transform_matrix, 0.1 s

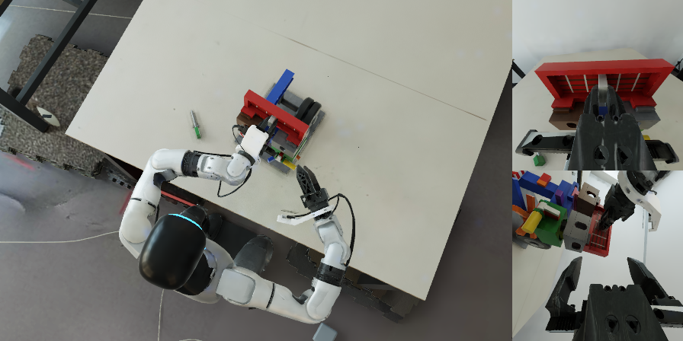R 322 -166 267, 68 73 7, -29 19 94, 79. L 409 -45 268, 98 -15 -13, -15 -99 -1, 12. Camera 27 -169 1398, 21 9 -97, 41 -91 0
right matrix: -0.670 -0.289 0.684 0.322 0.661 0.185 0.727 -0.166 -0.337 0.939 0.067 0.267; gripper: 0.079
left matrix: 0.126 -0.152 0.980 0.409 -0.032 -0.988 -0.150 -0.045 0.992 -0.013 -0.129 0.268; gripper: 0.012

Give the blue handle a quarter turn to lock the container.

right matrix: -0.671 -0.290 0.683 0.322 0.661 0.184 0.727 -0.166 -0.336 0.939 0.068 0.266; gripper: 0.080
left matrix: 0.124 -0.148 0.981 0.409 -0.034 -0.989 -0.144 -0.045 0.992 -0.016 -0.128 0.262; gripper: 0.000
